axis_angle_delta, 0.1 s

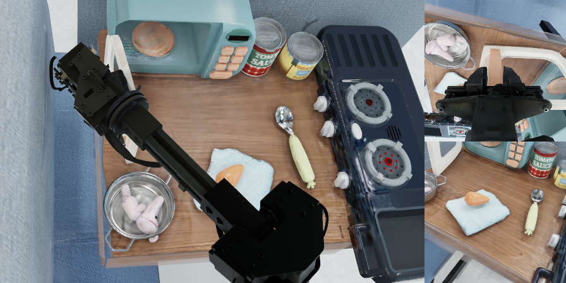R 309 216 116, 10 -30 -95, 95 32 1, 21. Camera -19 246 740, 43 -23 -87, -5 -97 23

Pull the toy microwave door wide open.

position: 0.0 0.0 0.0; rotation: 0.33 -0.11 -0.94 0.3; gripper: 4.0
